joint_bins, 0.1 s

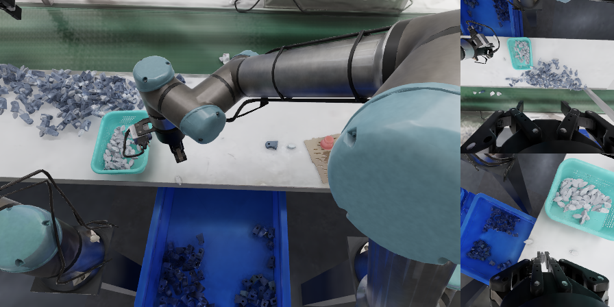R joints 140 -66 103 -126 -90 116, 274 148 66, 0 0 -100, 91 41 0, 13. L joints 73 -127 112 -102 -81 -16, 368 455 425, 47 2 -88, -2 100 1, 88. Camera -118 -16 750, 51 3 -86, 4 -100 -1

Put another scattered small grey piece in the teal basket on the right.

128 128 128 128 128 128 0 128 128 128 128 128 128 255
